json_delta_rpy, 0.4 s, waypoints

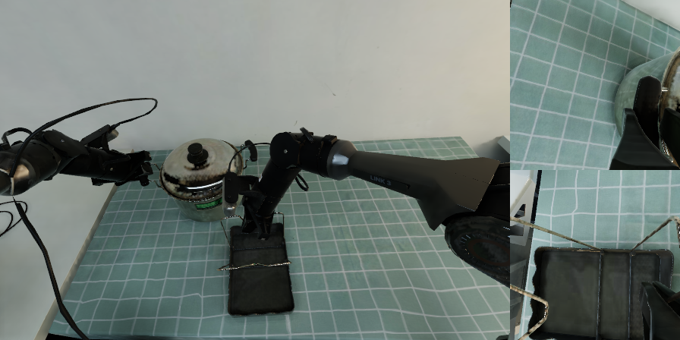R 261 67 109, -17 42 -89, 99 9 -14, 1. L 400 331 151, 53 -18 -83, 20 -92 34, 26. Camera 16 30 573, 67 3 -75, -1 -100 -5

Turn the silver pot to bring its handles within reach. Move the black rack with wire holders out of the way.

{"right": {"position": {"x": 0.8, "y": 1.5, "z": 21.1}, "rotation": {"roll": 0.4, "pitch": -0.1, "yaw": 0.0}, "grip": 0.00}, "left": {"position": {"x": 0.0, "y": 0.1, "z": 0.0}, "grip": 0.00}}
